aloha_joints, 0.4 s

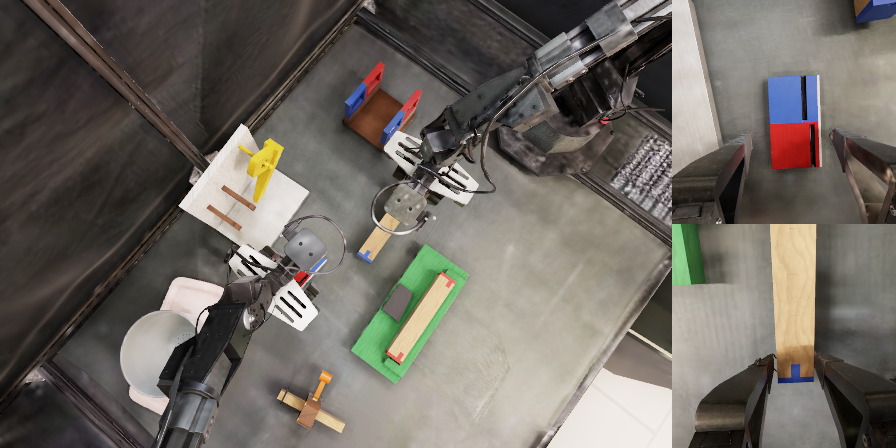R joints -26 -6 47 9 38 -36, 117 -196 40, 0 19 -98, 100 6 1, 28. L joints 29 18 21 -21 31 47, 185 41 28, -1 -42 -91, -100 6 -1, 64. Camera 97 35 766, 12 -14 -98, -77 -64 0
[0.506, 0.311, 0.361, -0.370, 0.540, 0.818, 0.98, -0.457, -0.098, 0.824, 0.157, 0.659, -0.633, 0.43]

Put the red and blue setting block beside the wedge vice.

[0.486, 0.358, 0.337, -0.389, 0.506, 0.831, 1.00, -0.454, -0.084, 0.836, 0.158, 0.642, -0.627, 0.00]
